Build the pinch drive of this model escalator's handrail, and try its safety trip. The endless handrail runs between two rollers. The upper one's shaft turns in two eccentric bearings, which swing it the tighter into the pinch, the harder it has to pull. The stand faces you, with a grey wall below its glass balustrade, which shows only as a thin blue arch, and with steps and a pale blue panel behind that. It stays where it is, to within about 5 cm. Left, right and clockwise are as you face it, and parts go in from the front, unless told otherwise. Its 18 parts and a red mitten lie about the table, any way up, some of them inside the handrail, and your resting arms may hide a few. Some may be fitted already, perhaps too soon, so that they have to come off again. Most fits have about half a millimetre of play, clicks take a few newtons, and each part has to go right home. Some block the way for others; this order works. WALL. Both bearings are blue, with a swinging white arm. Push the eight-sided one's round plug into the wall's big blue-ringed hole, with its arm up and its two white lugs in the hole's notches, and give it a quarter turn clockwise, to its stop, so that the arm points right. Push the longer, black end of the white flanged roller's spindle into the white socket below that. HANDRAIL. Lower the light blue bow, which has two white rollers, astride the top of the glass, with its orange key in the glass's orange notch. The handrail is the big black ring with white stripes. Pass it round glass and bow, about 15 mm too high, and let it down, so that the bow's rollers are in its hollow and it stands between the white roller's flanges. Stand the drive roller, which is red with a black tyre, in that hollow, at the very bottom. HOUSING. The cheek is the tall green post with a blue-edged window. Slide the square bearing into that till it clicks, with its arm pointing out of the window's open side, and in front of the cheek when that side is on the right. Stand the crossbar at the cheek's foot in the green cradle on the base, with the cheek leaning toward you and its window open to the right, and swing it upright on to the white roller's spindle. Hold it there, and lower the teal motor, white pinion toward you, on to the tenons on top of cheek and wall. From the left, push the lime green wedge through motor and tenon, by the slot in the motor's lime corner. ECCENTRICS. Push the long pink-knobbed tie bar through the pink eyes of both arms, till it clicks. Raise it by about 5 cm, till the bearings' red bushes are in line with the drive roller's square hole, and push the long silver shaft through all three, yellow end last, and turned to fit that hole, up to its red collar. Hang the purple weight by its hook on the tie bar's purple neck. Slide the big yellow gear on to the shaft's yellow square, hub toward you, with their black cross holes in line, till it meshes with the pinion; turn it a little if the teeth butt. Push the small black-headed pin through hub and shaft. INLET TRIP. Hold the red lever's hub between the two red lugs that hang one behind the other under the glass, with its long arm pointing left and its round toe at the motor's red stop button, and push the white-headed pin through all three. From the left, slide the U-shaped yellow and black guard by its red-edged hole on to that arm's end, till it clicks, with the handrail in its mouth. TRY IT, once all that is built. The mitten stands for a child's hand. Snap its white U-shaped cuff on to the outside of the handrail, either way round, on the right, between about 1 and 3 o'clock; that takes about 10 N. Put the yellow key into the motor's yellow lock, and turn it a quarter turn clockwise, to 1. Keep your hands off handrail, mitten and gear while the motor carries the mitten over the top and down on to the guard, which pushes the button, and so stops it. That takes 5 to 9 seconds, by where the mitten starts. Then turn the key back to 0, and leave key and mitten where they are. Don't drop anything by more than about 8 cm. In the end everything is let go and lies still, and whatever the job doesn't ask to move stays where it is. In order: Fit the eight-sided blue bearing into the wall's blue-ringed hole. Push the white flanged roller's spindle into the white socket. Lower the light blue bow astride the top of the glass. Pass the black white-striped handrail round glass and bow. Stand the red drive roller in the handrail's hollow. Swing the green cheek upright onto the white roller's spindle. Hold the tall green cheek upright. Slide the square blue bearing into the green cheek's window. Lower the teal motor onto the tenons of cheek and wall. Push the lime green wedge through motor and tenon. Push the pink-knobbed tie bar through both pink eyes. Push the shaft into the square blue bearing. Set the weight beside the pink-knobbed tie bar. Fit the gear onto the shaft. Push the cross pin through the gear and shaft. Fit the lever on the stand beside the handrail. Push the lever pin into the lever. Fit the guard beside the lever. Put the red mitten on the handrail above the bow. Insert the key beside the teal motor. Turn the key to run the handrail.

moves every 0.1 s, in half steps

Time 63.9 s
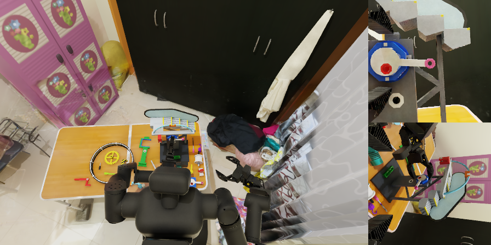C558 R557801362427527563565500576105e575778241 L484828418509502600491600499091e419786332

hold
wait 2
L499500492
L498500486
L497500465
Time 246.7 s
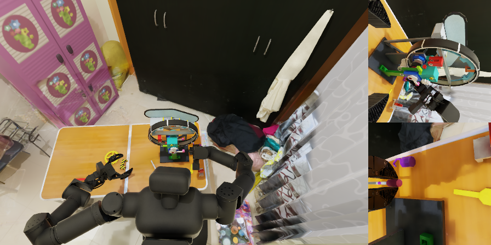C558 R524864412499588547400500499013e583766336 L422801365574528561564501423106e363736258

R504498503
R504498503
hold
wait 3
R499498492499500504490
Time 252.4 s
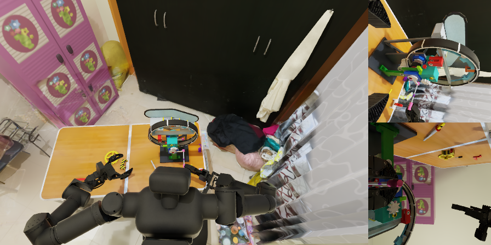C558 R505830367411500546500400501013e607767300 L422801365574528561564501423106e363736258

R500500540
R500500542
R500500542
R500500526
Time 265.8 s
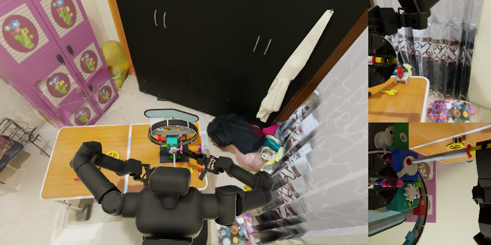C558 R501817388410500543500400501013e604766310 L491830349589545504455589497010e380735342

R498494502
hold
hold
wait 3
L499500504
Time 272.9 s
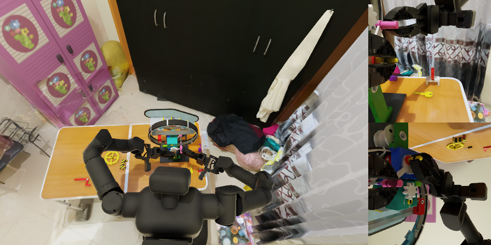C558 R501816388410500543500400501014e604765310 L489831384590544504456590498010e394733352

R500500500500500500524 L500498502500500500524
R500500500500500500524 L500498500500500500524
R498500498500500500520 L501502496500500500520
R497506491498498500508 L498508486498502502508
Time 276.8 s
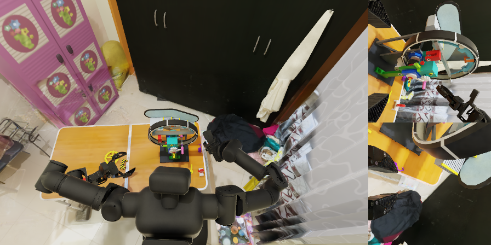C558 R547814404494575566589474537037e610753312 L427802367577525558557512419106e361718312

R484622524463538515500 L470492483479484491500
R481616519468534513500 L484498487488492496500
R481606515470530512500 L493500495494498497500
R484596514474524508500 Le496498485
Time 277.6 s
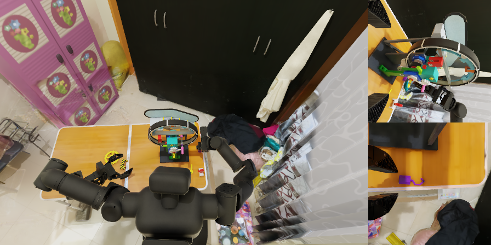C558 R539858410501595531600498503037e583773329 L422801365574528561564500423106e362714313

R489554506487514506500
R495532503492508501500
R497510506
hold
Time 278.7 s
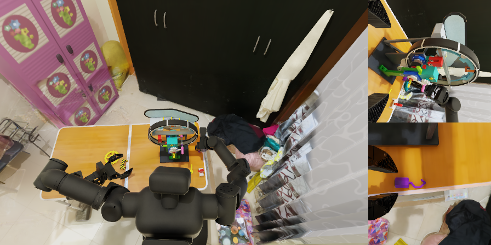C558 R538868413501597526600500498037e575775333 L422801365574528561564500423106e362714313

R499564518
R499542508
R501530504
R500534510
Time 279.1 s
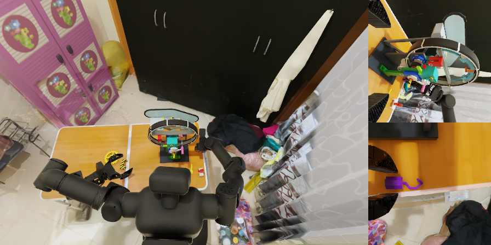C558 R537877415501597526600500498037e570775336 L422801365574528561564500423106e362714313

R499528506
R499518504
R499508504
hold
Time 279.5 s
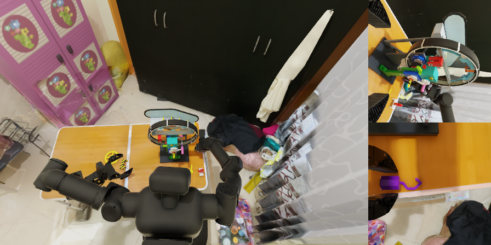C558 R538881416501597526600500498037e566775338 L422801365574528561564500423106e362714313

R500498500500502500463
R498498500500502500463
R498500500502500502474
R498502500500500502476
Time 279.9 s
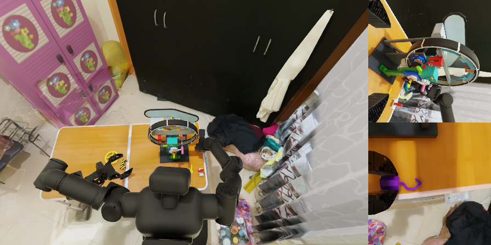C558 R537880416500597526600501497025e567775337 L422801365574528561564500423106e362714313

R504500499500500500476
R504500499500500498476
R500490498
R498480500
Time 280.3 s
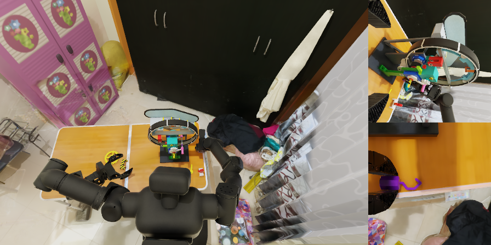C558 R537879416501597526600499497025e568775337 L422801365574528561564500423106e362714313

R499450496
R500426490
R499430496
R497446495
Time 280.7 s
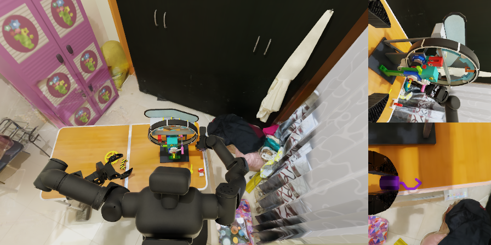C558 R537867414501597526600499497025e574775335 L422801365574528561564500423106e362714313

R499472496
R500490500
hold
Re495506495
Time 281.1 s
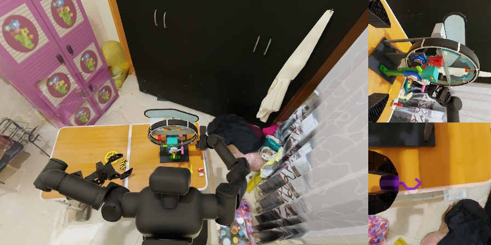C558 R538864414501597526600499497025e576774334 L422801365574528561564500423106e362714313

Re494508497
R494500499
hold
hold
hold
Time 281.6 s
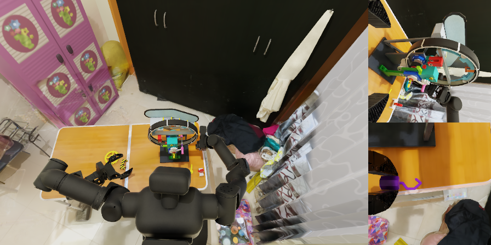C558 R537864414501597526600500497025e575775333 L422801365574528561564500423106e362714313

hold
hold
R504498499504500501490
R509496497506500501490
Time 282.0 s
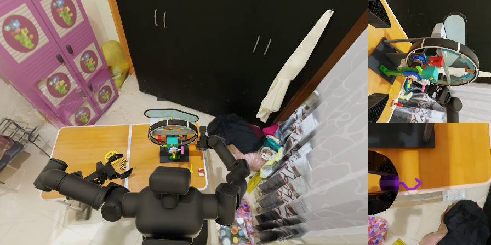C558 R537864413501596528600500498025e577776331 L422801365574528561564500423106e362714313

R524486491518498503490
R534476487530496505490
R540470474542492506490
R535462467549490508490
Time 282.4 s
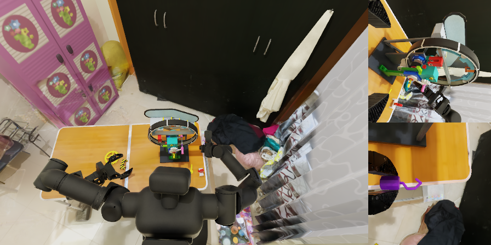C558 R544857413495585552600504502025e591776315 L422801365574528561564500423106e362714313

R525460457554490506490
R513458455556488507490
R492462448555488509490
R481464451555488509490e506510406
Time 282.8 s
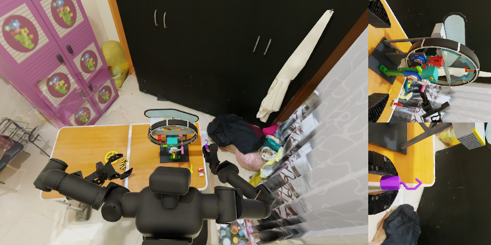C558 R545845408486553584599506513025e601775294 L422801365574528561564500423106e362714313

R459468449555488510490
R454468455555492510490
R434470457553492510490
R421470462553490508490
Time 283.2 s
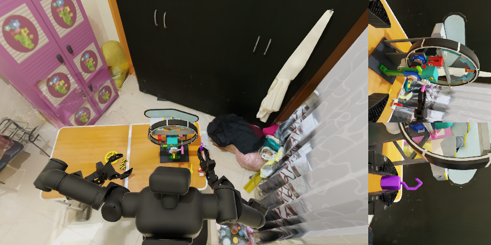C558 R533834400476511597597505523025e591784283 L422801365574528561564500423106e362714313

R412470468551490508490
R413474474545494507490
R421478490535496507490
R431484500527496506490e400538533
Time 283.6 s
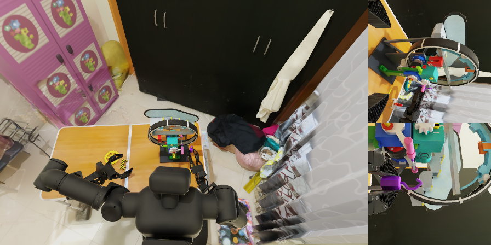C558 R515827395471479593595502530025e571796285 L422801365574528561564500423106e362714313

R449492518516498502490e426522533
R466502535
R477498533
R480498523
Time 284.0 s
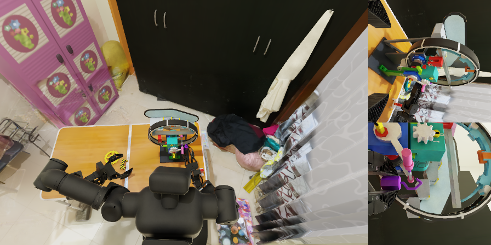C558 R508827400472475592595501530025e561799291 L422801365574528561564500423106e362714313

R488502514
R493502509
R495500503
Re504498511
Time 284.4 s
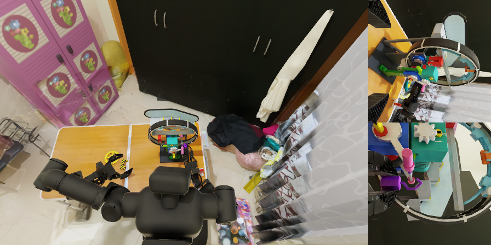C558 R506827401472475593596501530025e559799292 L422801365574528561564500423106e362714313

Re504498511
hold
hold
hold
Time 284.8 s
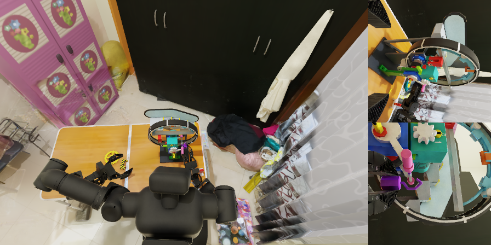C558 R506827402471474592595501530025e560799293 L422801365574528561564500423106e362714313

hold
hold
hold
hold
R500502498502498498490
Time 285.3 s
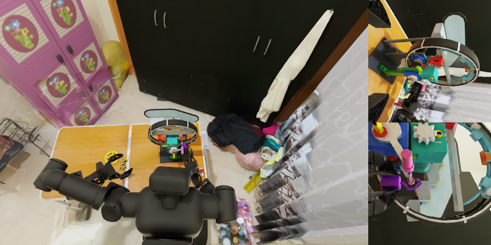C558 R506827401471474592595501530025e560799293 L422801365574528561564500423106e362714313

R499502496
R483504495
R474502496
R480502499
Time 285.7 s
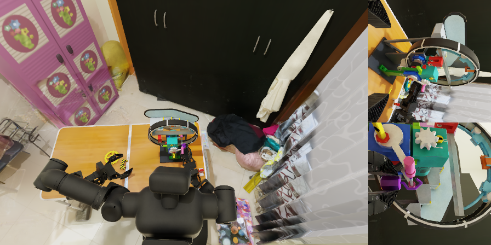C558 R504828401470474592595500531025e558799294 L422801365574528561564500423106e362714313

R486504500e491498519
R486506500e491498521
R482504497
R490502498
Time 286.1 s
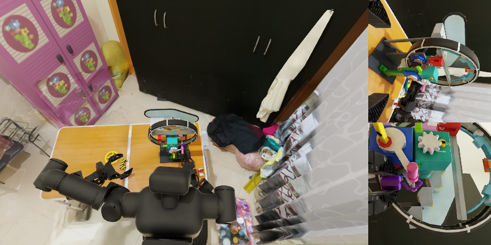C558 R502829401470474592595500531025e557799297 L422801365574528561564500423106e362714313

R494504499
R498508500
R496512499
R496510499e484498524
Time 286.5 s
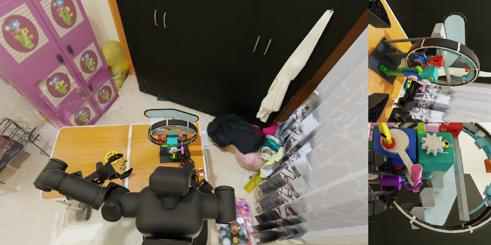C558 R501831401471474592595500530025e554799298 L422801365574528561564500423106e362714313

R496504499e493498519
R494500499
hold
hold
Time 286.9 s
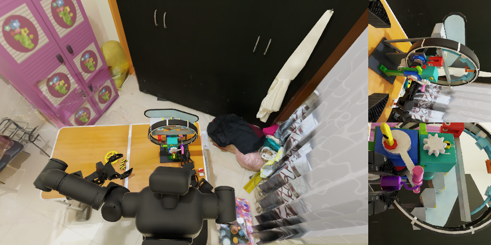C558 R501831401470474592595500531025e554799300 L422801365574528561564500423106e362714313

hold
hold
R500500500500500500514
R500500500500500500508
R500500500500500500506
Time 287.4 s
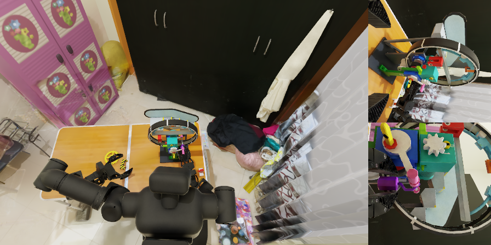C558 R501831401470474592595500531032e554799300 L422801365574528561564500423106e362714313

hold
hold
hold
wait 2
R503502494 L495508503498494502460
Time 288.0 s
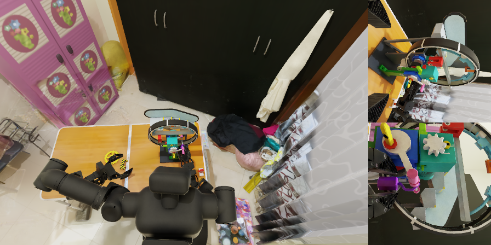C558 R501831401470474592595500531032e554799299 L422802365573528562564500423104e361715312

R504504488 L489514506498488502460
R511510469 L474536514496474499460
R517516452 L458558522494462499468
R524516449498500498540 L447578528490450498485
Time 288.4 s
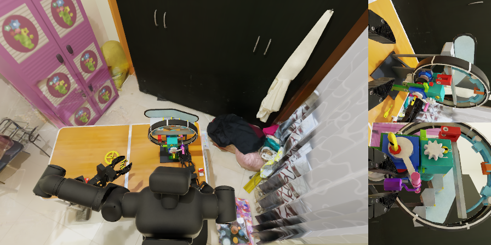C558 R503832394470474592595500531037e557799296 L415811369558531576580498440059e359722305

R526512451498498498540 L441586531490442500493
R534498463494494497540 L436590533490438500500
R539486472491492495540 L434592536490436498500
R554466466487486492533 L433590538492434499500
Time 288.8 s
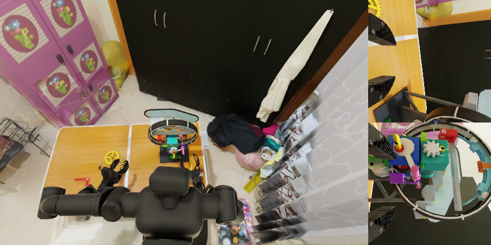C558 R510831387465479591593498535089e573794288 L401832375518539590598496482055e359741287

R563454459483480489522 L431588542492432499500
R583442448482474487509 L428588546492434499500
R592434441478468484500 L428588546492434501500
R600432441476468482500 L433586542492436501500
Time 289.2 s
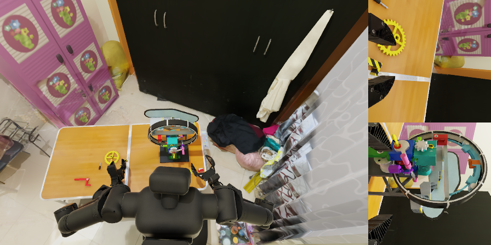C558 R529820378447497585585496553105e604770284 L385852383473546585595497532055e371767275

R598430440476470482500 L439584541494440499500
R594436442476470482500 L444574536494448499500
R591440445476472484500 L451566531494454501500
R582450452480476485500 L464542523496470501500e560552531
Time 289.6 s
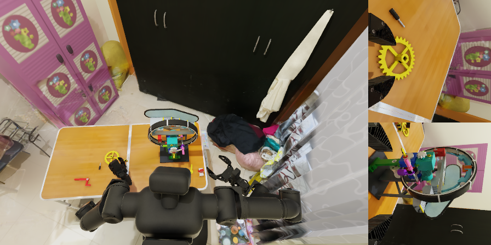C558 R548806367431517571572498570105e620734287 L375867389446550568578500563055e387785280

R571458458482478485500 L481524515498484500500e540530518
R547474471487486490500 L485508504500490500500
R527486484493494495500 L494500501
R510498489 L496500499
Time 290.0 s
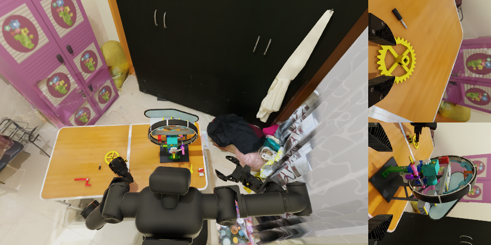C558 R557801362427526563565500576105e620718290 L373869390442550564574500567055e391789282

R505500497 L496500499
Re498496510
hold
hold
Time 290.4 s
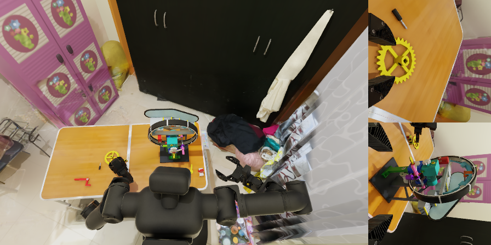C558 R557801362427526563565500576105e620717291 L373869390442550564574500567055e391789282

hold
hold
hold
hold
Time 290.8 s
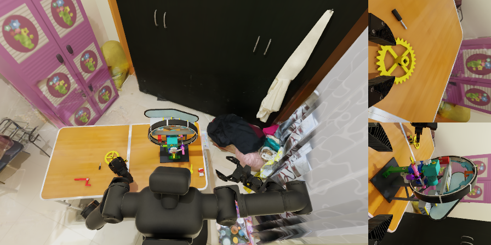C558 R557801362427526563565500576105e620717291 L373869390442550564574500567055e391789282

hold
hold
L490508511
L481516521
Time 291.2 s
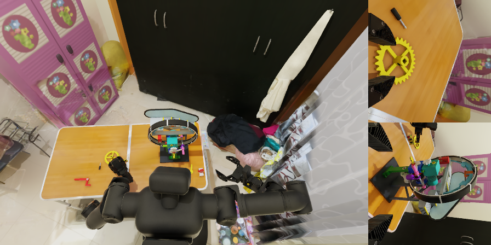C558 R557801362427526563565500576105e620717291 L372870391442550564574500567055e392789284

L468526536
L461532543
L466528537
L471522530
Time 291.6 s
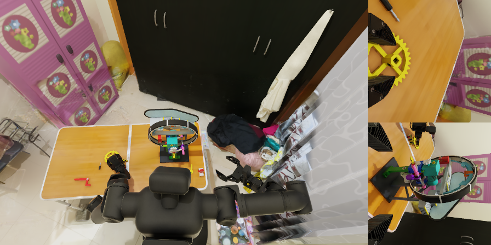C558 R557801362427526563565500576105e620717291 L365876399442550564574500567055e396792291

L483516520
L488508512
L495504505
hold
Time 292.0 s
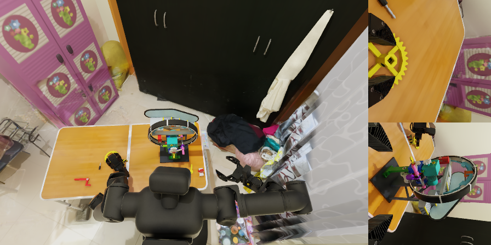C558 R557801362427526563565500576105e620717291 L363877401442550564574500567055e397792295

L502502498498500500460
L502502498498500500460
L500500500500500500460
L498500500500500500474
